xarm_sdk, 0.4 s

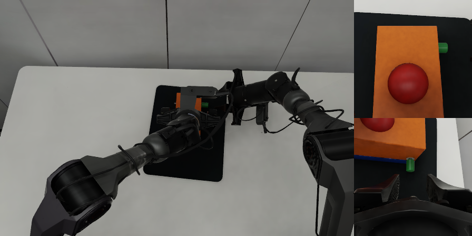R 470 -116 82, 26 58 -77, 96 -5 29, 39. L 395 -19 135, 60 -7 -80, -5 -100 4, 98. Camera -11 13 952, 44 0 -90, 1 -100 0
right.set_servo_cartesian([470.0, -115.7, 81.7, 159.7, -34.5, 98.8])
right.set_gripper_position(336)
left.set_servo_cartesian([395.1, -19.1, 135.2, 176.8, -36.8, -1.2])
left.set_gripper_position(832)

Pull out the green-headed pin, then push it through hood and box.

right.set_servo_cartesian([462.4, -124.1, 89.6, 160.9, -35.1, 97.9])
right.set_gripper_position(337)
left.set_servo_cartesian([382.7, -14.5, 137.4, 178.3, -35.8, -1.9])
left.set_gripper_position(836)
